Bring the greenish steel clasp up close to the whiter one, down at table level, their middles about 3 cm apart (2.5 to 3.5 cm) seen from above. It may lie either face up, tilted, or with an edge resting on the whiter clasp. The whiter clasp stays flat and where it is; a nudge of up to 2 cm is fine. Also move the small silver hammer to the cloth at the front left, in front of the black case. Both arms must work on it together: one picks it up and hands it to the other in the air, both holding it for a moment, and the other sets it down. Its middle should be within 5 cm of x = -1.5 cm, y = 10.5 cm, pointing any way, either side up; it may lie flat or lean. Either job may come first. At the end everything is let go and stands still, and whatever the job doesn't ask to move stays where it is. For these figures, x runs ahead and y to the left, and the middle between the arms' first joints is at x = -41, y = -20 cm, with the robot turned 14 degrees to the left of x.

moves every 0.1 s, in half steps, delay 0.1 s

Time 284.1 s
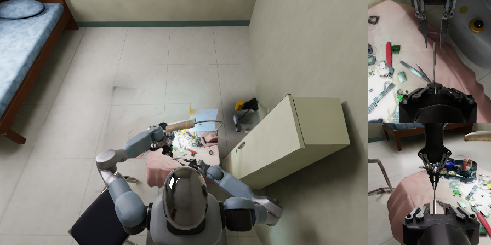C559 R490839377432557545555501583030e610781285 L473847387529594481446500416005e394746338

R503500503 Le499488504
R503500503
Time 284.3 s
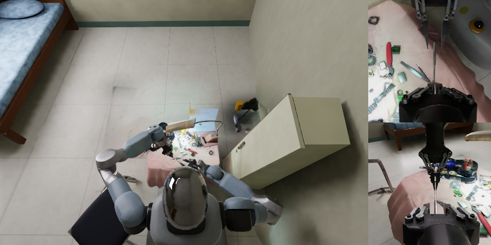C559 R490840377432557545555501583030e611780286 L473847387529594481446500416005e394745339

R503500503
R503500503
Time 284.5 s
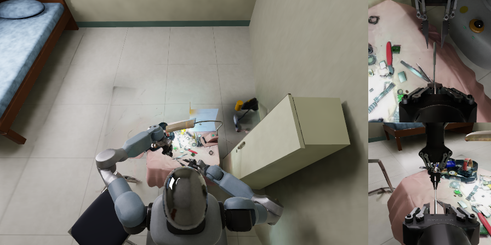C559 R490840377432558545555501583030e611780286 L473846387529594481446500416005e394745339

hold
hold
hold
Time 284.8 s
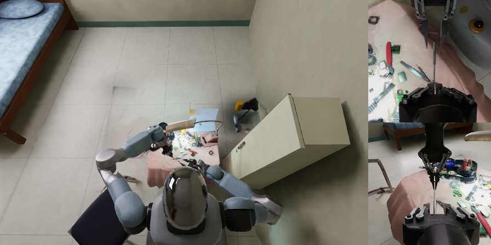C559 R490840377432558545555501583030e611780286 L473847387529594481446500416005e394745339

hold
R489510506
R480520511
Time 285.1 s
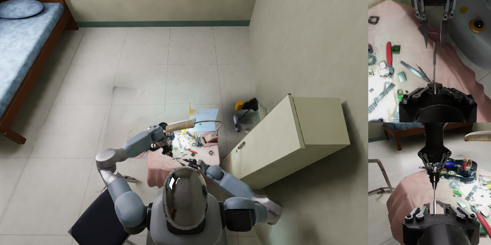C559 R490840377432558545556501583030e610780286 L473847387529594481446500416005e394745339

R480516509
R487514507
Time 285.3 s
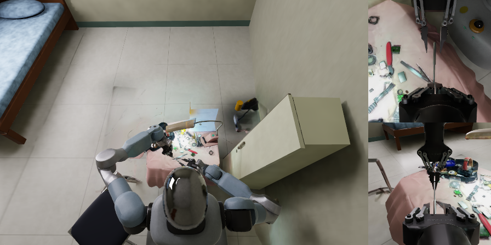C559 R488842378432558545556501583030e609782287 L473847387529594481446500416005e394745339

R486514509
R483512506e490504518
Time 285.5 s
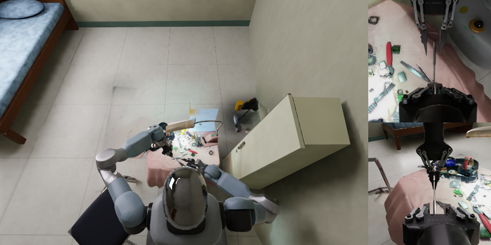C559 R487843379432558545556501583030e607782288 L473847387529594481446500416005e394745339

R484510504e493502518
R492506503
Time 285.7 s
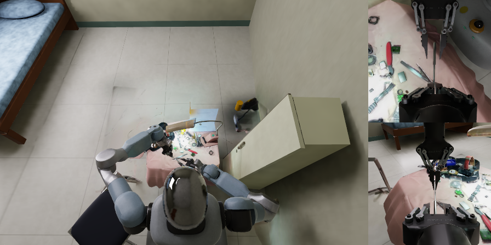C559 R486844380432558545556501583030e606783289 L473847387529594481446500416005e394745339

R492506503
R487508504
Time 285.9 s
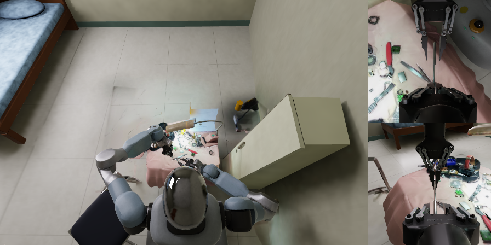C559 R485845380432558545556501583030e606783290 L473847387529594481446500416005e394745339

R486510506
R490506504
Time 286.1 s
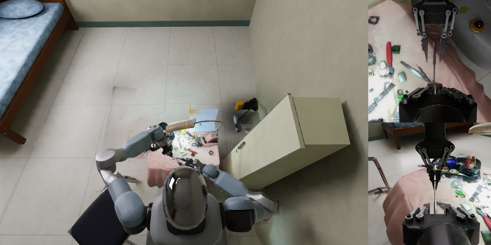C559 R484846381432558545556501583030e605784291 L473847387529594481446500416005e394745339

R494502500501498499469
R496500499501498499469
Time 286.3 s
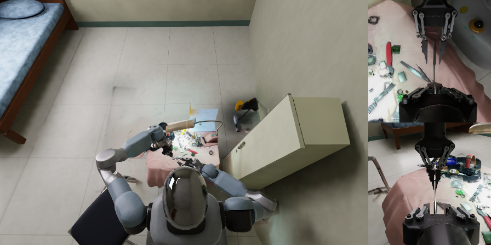C559 R484847381432558545556500583025e604784291 L473847387529594481446500416005e394745339

R496500499500498500481
R497500500500500500494
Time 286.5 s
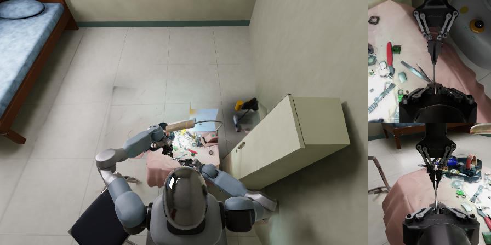C559 R483847381432558545555500583007e604784292 L473846387529594482446500416005e394745339

R499500499500500500494
R499500499500500500494
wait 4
L501500501501502499537
L501500501501502499537
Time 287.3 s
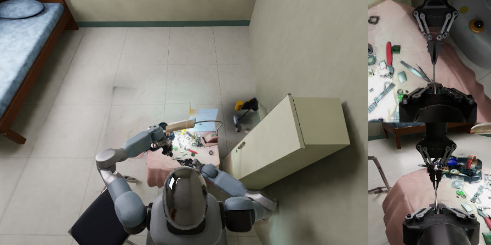C559 R483847381432558545555500583007e604784292 L473846387529594481446500416009e394745339

L499500501500500500529
L499500501500500500510
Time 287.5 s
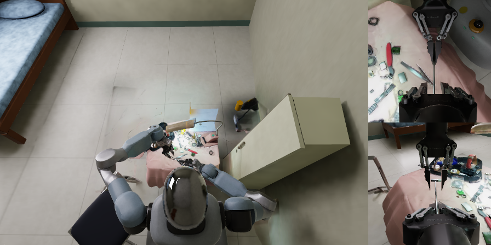C559 R483847381432558545555500583007e604784292 L473846387529594481446500416035e394745339

hold
hold
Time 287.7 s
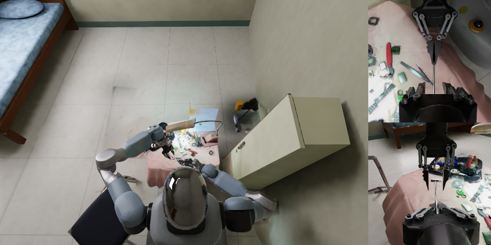C559 R483847381432558545555500583007e604784292 L473846387529594481446500416040e394745339

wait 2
L499494501500488500500
L496486504500474497500
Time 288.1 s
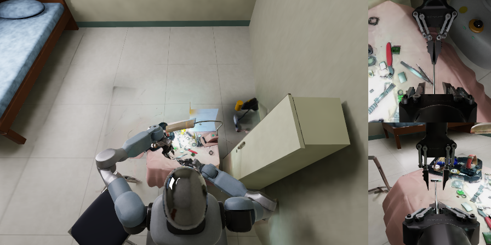C559 R483847381432558545555500583007e604784292 L473846387529594482447500415041e394744338

R480502500 L496480501500468494500
R459504499 L497480500499468496500
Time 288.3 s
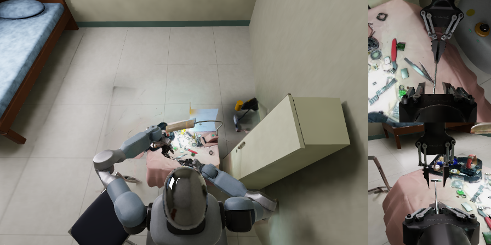C559 R483847381432558545555500583007e604785292 L472845388532594486457501410041e391744336

R442508496 L500478497499468496500
R438512497 L501478499501468496500
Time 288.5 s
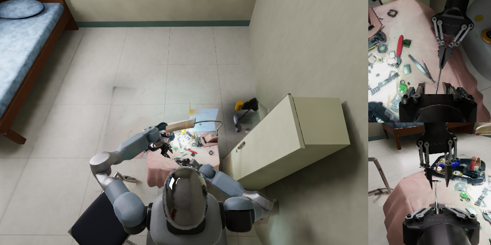C559 R478847381432557545555500583007e600787293 L471843389535593489468501405041e388744333

R435516497 L497478497500468497500
R435518497e455518528 L500478494499468496500
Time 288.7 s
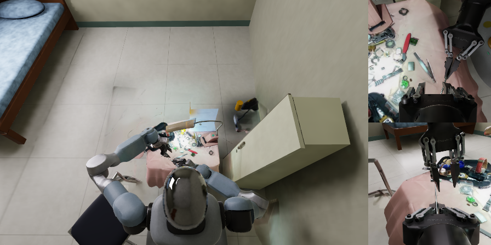C559 R471848381432557545555500583007e595790294 L471841389537593494480502402041e385744330

R439526502e455516531 L500478497500466494500
R442530504 L497478494500468494500
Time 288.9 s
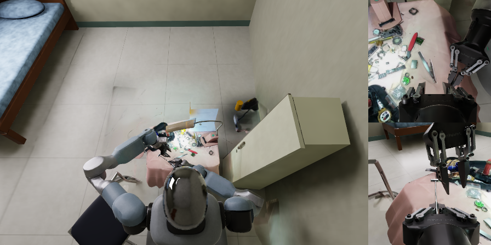C559 R464850381432557545555500583007e590792297 L470838390538592499493502400041e382744327

R466522503 L501486493500482497500
R477526506 L503486494500482497500
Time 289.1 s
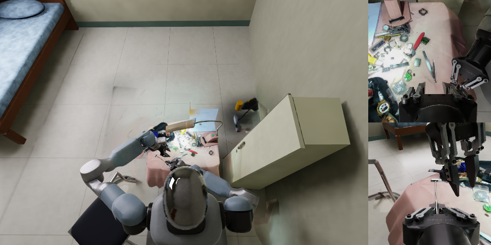C559 R458852381432557545555501583007e586793299 L470837390539592504504502400041e380745324

R477532511 L501482496500474497500
R480524506 L499488493499482499500
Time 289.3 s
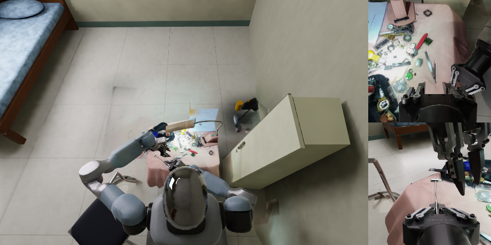C559 R456855382432558545555500583007e583794300 L470835390540592507512503401041e379745322

R490522504 L503486492499480496500
R492522509e492498517 L499482496499470496500
